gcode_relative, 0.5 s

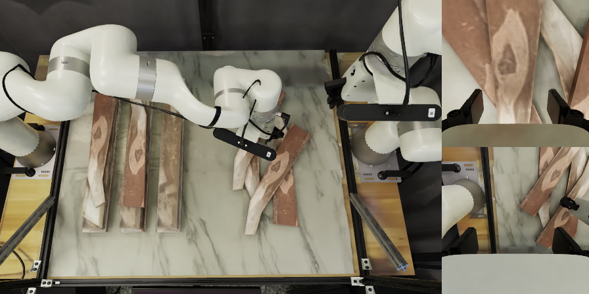R 2 -360 299, 0 0 -100, 1 100 0, 88. L 31 -160 45, 0 -1 -100, -43 -90 1, 80. Camera -343 -59 954, 34 0 -94, -1 -100 -1

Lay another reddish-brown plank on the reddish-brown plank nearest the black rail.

T1 G91 G1 X0.0 Y0.0 Z0.0 A0.0 B0.0 C0.0 S88.4
T2 G91 G1 X-0.2 Y-0.2 Z-16.2 A0.6 B0.1 C0.0 S46.0
